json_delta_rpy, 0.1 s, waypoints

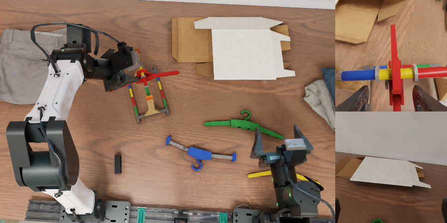R 237 -229 196, 99 9 -7, 10 -99 9, 94. L 396 160 155, 25 -71 -66, -95 -30 -4, 42. Camera 48 39 921, 29 2 -96, 6 -100 0

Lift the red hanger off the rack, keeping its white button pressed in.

{"right": {"position": {"x": 0.0, "y": 0.0, "z": 0.1}}, "left": {"position": {"x": -3.5, "y": -8.2, "z": -24.0}, "rotation": {"roll": 0.7, "pitch": 3.3, "yaw": 1.8}}}
